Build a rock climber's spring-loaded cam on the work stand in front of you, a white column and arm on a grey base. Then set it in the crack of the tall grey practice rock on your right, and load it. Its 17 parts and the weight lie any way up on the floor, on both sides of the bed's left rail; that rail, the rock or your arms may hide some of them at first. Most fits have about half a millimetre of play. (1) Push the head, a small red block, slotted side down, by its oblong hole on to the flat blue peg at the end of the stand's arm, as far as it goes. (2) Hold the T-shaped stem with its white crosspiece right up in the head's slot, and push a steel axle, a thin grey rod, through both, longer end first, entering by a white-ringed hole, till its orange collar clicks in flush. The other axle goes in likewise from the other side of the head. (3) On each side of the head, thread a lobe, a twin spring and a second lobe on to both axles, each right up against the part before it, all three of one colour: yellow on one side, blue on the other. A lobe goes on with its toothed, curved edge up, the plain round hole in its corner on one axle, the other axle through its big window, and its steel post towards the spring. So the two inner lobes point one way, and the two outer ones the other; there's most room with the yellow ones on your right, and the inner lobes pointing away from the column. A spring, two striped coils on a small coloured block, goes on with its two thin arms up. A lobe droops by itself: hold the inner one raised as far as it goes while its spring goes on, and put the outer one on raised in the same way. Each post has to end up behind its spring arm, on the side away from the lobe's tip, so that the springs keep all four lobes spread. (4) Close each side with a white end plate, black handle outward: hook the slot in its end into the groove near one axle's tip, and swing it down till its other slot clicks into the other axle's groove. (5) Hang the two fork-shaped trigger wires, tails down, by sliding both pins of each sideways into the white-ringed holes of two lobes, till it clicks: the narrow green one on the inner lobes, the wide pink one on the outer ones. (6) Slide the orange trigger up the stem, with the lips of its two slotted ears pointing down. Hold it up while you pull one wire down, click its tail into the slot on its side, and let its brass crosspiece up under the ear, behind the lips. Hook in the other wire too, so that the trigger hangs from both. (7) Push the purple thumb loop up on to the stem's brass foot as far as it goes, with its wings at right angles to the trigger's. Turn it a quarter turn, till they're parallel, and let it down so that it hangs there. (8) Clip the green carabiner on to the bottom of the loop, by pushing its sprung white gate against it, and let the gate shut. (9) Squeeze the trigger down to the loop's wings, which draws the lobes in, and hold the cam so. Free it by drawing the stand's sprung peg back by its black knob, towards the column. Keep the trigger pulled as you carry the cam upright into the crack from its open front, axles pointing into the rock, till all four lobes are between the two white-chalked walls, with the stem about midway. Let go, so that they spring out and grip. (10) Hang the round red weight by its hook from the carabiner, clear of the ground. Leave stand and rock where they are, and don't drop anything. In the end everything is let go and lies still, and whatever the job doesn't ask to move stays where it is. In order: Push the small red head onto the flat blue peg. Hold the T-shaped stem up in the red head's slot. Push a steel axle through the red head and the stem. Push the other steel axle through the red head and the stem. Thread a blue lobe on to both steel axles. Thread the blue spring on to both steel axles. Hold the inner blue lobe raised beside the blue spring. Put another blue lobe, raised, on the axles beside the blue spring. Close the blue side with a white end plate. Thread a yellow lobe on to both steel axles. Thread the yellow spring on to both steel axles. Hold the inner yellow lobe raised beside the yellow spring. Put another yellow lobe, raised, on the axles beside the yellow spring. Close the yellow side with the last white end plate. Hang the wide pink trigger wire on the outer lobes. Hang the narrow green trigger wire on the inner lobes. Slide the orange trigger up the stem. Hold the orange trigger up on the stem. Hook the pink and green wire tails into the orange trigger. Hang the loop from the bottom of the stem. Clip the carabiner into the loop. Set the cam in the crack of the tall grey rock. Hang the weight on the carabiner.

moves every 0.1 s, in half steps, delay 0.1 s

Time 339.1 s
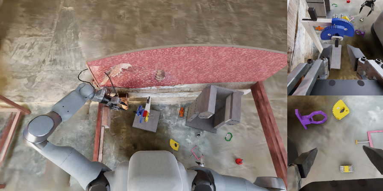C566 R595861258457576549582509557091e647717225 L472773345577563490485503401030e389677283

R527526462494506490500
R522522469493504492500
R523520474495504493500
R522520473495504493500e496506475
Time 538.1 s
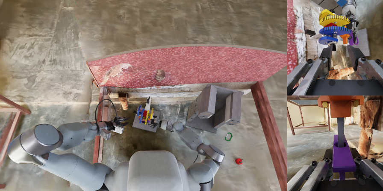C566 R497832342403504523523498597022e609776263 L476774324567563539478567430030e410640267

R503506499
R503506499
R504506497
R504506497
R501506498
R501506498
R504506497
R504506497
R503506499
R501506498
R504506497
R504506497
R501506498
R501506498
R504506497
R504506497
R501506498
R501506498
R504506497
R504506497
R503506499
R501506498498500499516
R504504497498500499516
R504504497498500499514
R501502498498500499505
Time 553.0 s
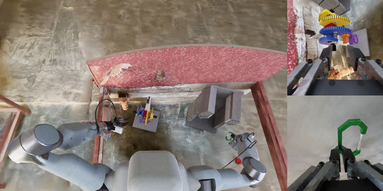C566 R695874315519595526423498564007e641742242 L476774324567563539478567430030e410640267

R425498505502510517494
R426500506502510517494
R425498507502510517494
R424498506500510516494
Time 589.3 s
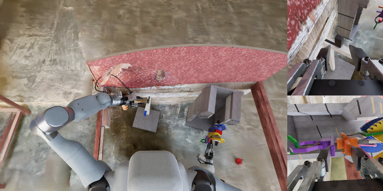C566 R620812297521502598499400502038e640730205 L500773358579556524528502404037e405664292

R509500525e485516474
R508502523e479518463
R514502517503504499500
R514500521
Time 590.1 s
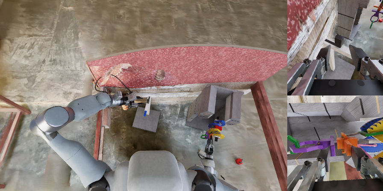C566 R622813304519498598498400499038e636735200 L500773358579556524528502404037e405664292

R508500514503502499500
R506500515
R503500511e485516485
Re486512483
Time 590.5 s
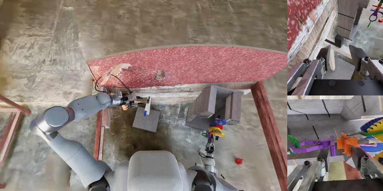C566 R624813307520497598498400498038e634737198 L500773358579556524528502404037e405664292

hold
hold
hold
hold
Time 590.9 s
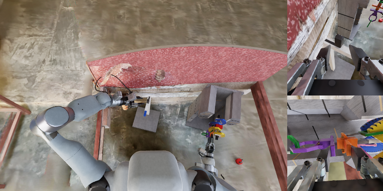C566 R624813307520497598498400497038e633738196 L500773358579556524528502404037e405664292

hold
hold
hold
hold
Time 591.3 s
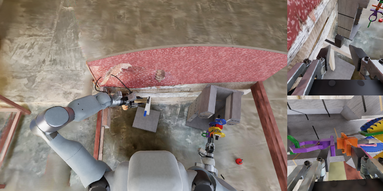C566 R624813307520497598498400497038e633738196 L500773358579556524528502404037e405664292

hold
hold
hold
hold
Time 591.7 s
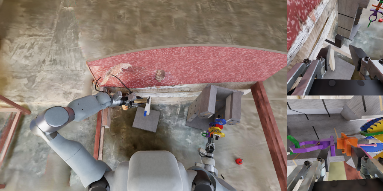C566 R624813307520497598498400497038e633738196 L500773358579556524528502404037e405664292

hold
hold
hold
hold
hold
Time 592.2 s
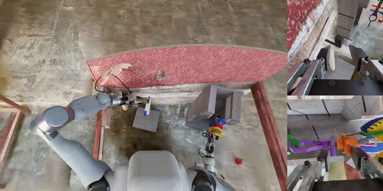C566 R624813307520497598498400497038e632738196 L500773358579556524528502404037e405664292

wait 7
R503502504503500499500
R506502510
R505502512503502499500
R503502511e489514492
R503504511
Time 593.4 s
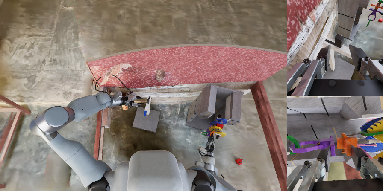C566 R625813309521495598498400496038e632740196 L500773358579556524528502404037e405664292

R508502511
R506498515
R505498516
R506498515
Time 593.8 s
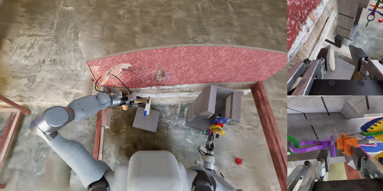C566 R626813311522496598498400496038e631741195 L500773358579556524528502404037e405664292

R506498515
R506500515
R506500515e496508500
R506500515e496508500
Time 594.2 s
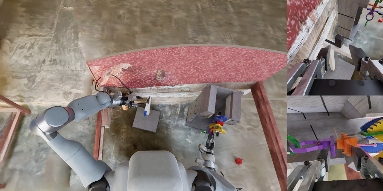C566 R626813314522496598498400496038e631742196 L500773358579556524528502404037e405664292

R506498515
R504498514
R503498515
R505498516
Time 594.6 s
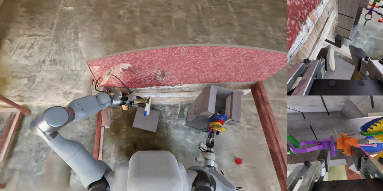C566 R627813316522496597498400496038e630743197 L500773358579556524528502404037e405664292

R505498516
R506500515
R506500515
R504500514
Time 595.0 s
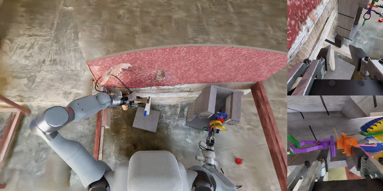C566 R628813319522495597498400496038e631744198 L500773358579556524528502404037e405664292

R504500514
R503500515
R504500514
R504500514
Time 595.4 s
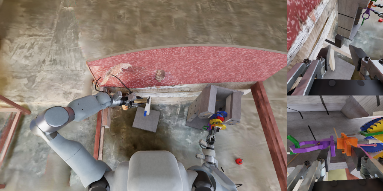C566 R629813322522495597498400495038e631745199 L500773358579556524528502404037e405664292

R504502514
R504502514
R504502514
R503500515
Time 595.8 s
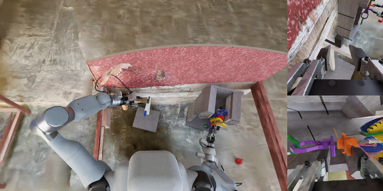C566 R629813324522495597498400495038e631746200 L500773358579556524528502404037e405664292

R504500514
R504500514
R504502514
R504502514
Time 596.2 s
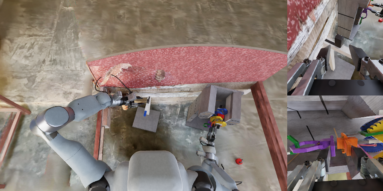C566 R630813327522495597498400496038e631747201 L500773358579556524528502404037e405664292

R503500515
R503500515
R504500514
R504500514
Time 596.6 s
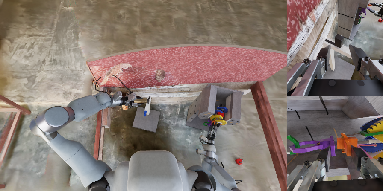C566 R631813329522495597498400495038e631748202 L500773358579556524528502404037e405664292

R504502514
R504500514
R504500514
R503500515
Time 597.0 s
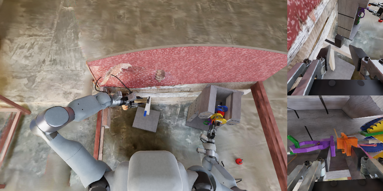C566 R631813332522495597498400496038e631749204 L500773358579556524528502404037e405664292

R504500514
R504500514
R505502516
R503500515
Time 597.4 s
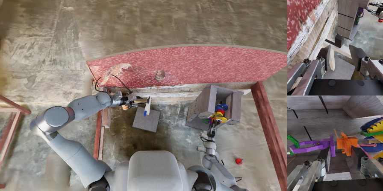C566 R632813334522495597498400496038e631750205 L500773358579556524528502404037e405664292

R504500514
R504500514
R504500514
R503500515
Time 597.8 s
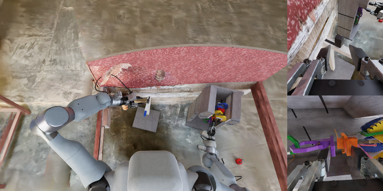C566 R633813337522495597498400496038e631751206 L500773358579556524528502404037e405664292

R503500515
R503500515
R503500515
R503500515
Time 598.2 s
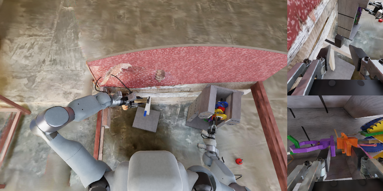C566 R634813340522495597498400496038e631752208 L500773358579556524528502404037e405664292

R502498513
R502500513
R503500515
R503500515
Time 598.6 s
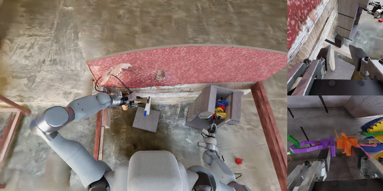C566 R634813342522495597498400496038e631752209 L500773358579556524528502404037e405664292

R501500510
R501500503
hold
hold
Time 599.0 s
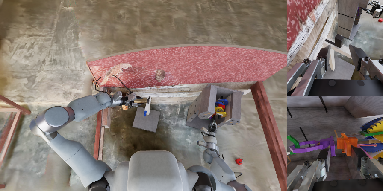C566 R635813343522495597498400496038e631753210 L500773358579556524528502404037e405664292

R500500500500500500532
R500500500500500500532
R500500500500500500523
R499510497497500501507
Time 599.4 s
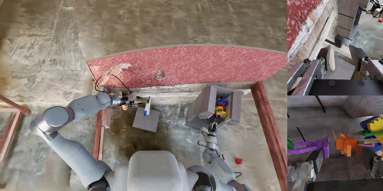C566 R635812344522494597498400494066e631753210 L500773358579556524528502404037e405664292

R499514497
R499512497
R499510497
R499510497
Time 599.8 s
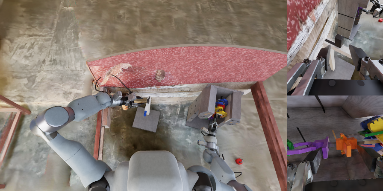C566 R635812344522494597498400494069e631753210 L500773358579556524528502404037e405664292

R499510497
R499508497
R500510496
R499506497
R499506497
R499506497
R499506497
R499506497
R499504497
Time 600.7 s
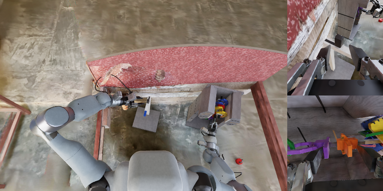C566 R635812344522494597498400495069e631753210 L500773358579556524528502404037e405664292

R501504498
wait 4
R495502484
R492502468
R492502461
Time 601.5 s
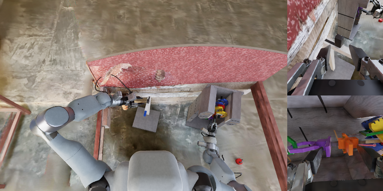C566 R634813343522495597498400495069e631753209 L500773358579556524528502404037e405664292

R493500462
R493500462
R492500461
R492500461
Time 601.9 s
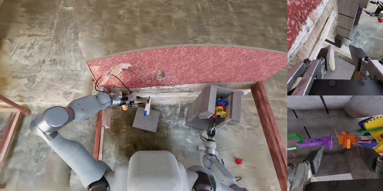C566 R632814334521495598498400495069e631750205 L500773358579556524528502404037e405664292

R493500462
R493500462
R493500462
R492500461
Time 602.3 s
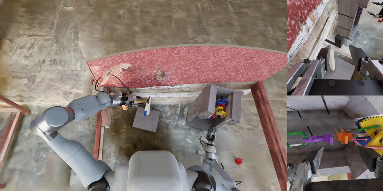C566 R630814327522495598498400495069e631748201 L500773358579556524528502404037e405664292

R492500461
R493502462
R493502462
R503510461493500496500
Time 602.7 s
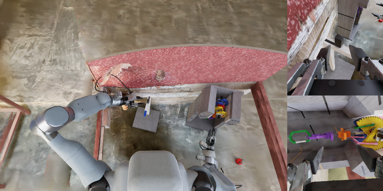C566 R629815319522495597498400495069e630745198 L500773358579556524528502404037e405664292

R513516459488500493500
R532526458480500487500
R543536459475500484500
R534526471482500488500
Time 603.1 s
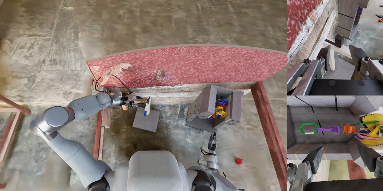C566 R632820310522504597492401506069e632739197 L500773358579556524528502404037e405664292

R536528472482500488500
R543536467476500485500
R541530470478498486500
R540530469478498486500e509474500
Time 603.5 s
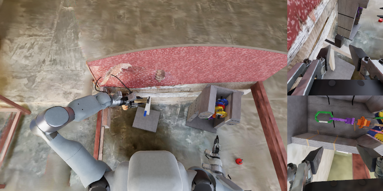C566 R639826304523517596483404521069e636733198 L500773358579556524528502404037e405664292

R546536466476500482500e508476502
R543530471481502485500
R540530472480500487500
R545536468476498485500
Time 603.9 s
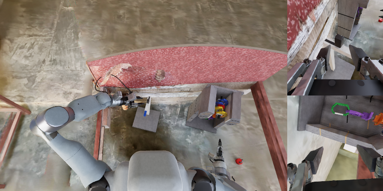C566 R647833298525529592474410535069e638728200 L500773358579556524528502404037e405664292

R540532469478498486500
R540532469478500486500e506484506
R542538464475500484500e504486505
R541528470480500487500
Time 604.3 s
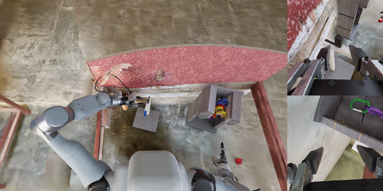C566 R654840292527540588466419548069e640724202 L500773358579556524528502404037e405664292

R540528472480498487500
R545534468477498483500
R537532470478500486500e503498504
R537532470478500486500e500500500
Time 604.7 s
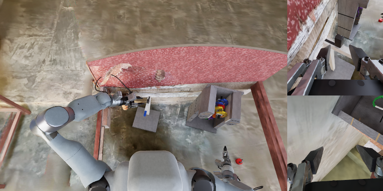C566 R663846285532550580458432560069e642722205 L500773358579556524528502404037e405664292

R544534469476500485500
R540530472480500487500
R538528475480498487500
R543536467476498485500e499512502
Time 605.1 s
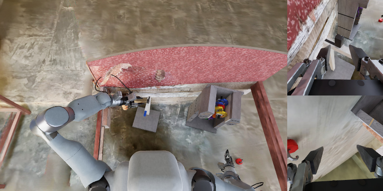C566 R671854278538560570452448571069e642722207 L500773358579556524528502404037e405664292

R539530474481498485500e495514493
R542530473481502485500
R546534470476500485500
R538530475480498487500
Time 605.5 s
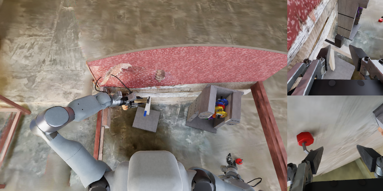C566 R679862271544567560447466578069e642725208 L500773358579556524528502404037e405664292

R539530474480498487500e491524491
R540532472480500487500e488528484
R542528473482504488500
R525514491490500493500
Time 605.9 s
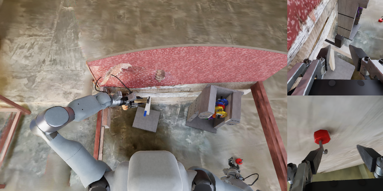C566 R687868265551571549444483581069e641729207 L500773358579556524528502404037e405664292

R517512493492498493500
R518516487490500493500e488520484
R517516486489500494500e485522481
R516510491494502494500
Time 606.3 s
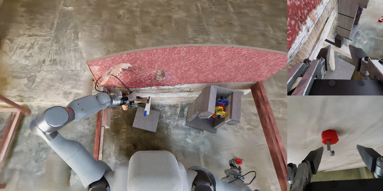C566 R690872262554572544443493582069e640732207 L500773358579556524528502404037e405664292

R517504498496500495500
R513506498496500495500
R511508492495500497500
R510508494495500497500e488516484
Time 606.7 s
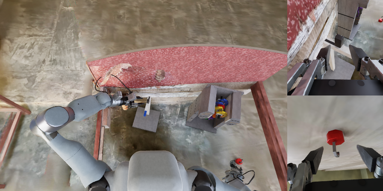C566 R693873260556572541443498582069e639734206 L500773358579556524528502404037e405664292

R511508492495500497500e485518481
R509502496
R508498502
R503498504
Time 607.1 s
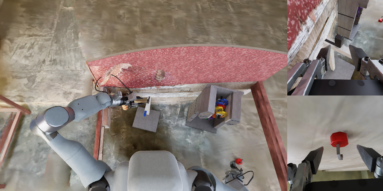C566 R694875259557572539443501582069e637737204 L500773358579556524528502404037e405664292

R503498504
R503498504
R503498504
R500498504
R500498504
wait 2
R501498498500488500500
R503498495500476500500
R510498482496472498500
R511498481496472498500
